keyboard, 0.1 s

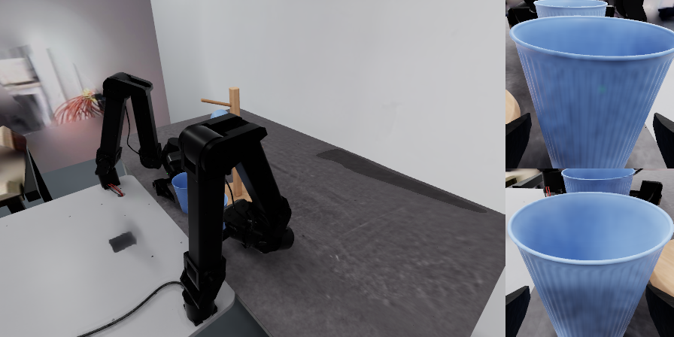R -100 503 563, -70 25 67, 69 0 73, 87. L -202 507 682, 50 17 -85, -86 -1 -50, 88. Camera 554, 0 52 86, 100 0 0

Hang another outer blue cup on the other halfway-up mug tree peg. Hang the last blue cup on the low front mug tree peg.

R> a1 f1 w3 L> d2 s3 x1
